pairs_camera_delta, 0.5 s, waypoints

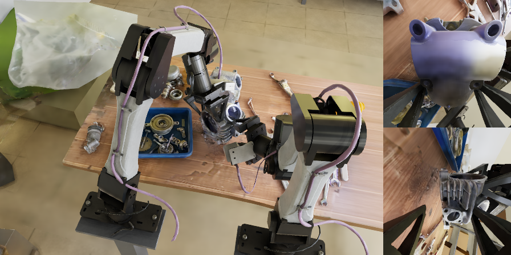R 135 18 962, -56 -31 77, -25 -83 -51, 78. L 56 -35 968, 29 84 46, 56 25 -79, 82. Camera 829, 0 -62 -78

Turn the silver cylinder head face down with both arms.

R: position x=+15 y=-4 z=-37 rotation rx=+1.6 ry=-1.9 rz=-0.1 grip=+1 | L: position x=+0 y=+4 z=+3 rotation rx=-0.1 ry=+0.7 rz=-0.1 grip=-41
